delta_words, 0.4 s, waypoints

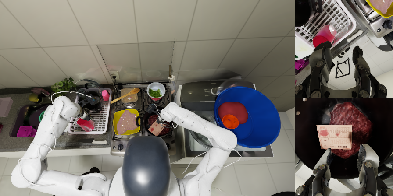R 82 1031 355, -20 97 16, 64 0 77, 52. L -390 913 337, 11 98 16, 75 2 -66, 39. Camera 1201, -1 89 46, 100 1 0

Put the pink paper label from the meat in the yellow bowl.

R right 5 down 42 tipaway 0 open 1 L left 5 down 11 near 10 tipnear 5 cw 3 tipleft 4 close 1
